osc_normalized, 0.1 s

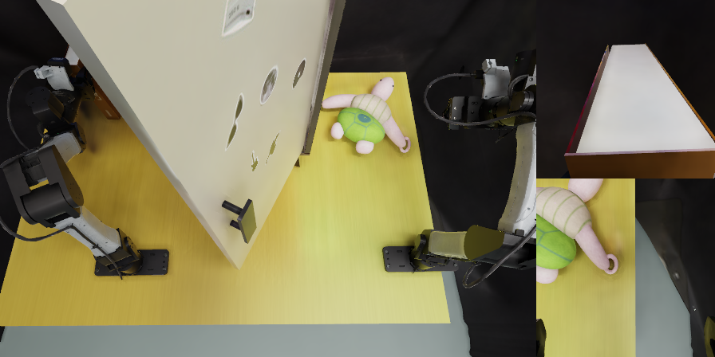R 278 -440 306, 48 2 -88, 1 -100 -2, 98. L 493 527 229, 100 -8 -2, -8 -100 2, 41. Camera -154 16 1014, 37 0 -93, -1 -100 -1

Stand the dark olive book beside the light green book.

[0.000, 0.000, 0.000, 0.000, 0.000, 0.000, -1.00, 0.000, 0.000, -0.002, 0.007, 0.004, 0.000, 1.00]
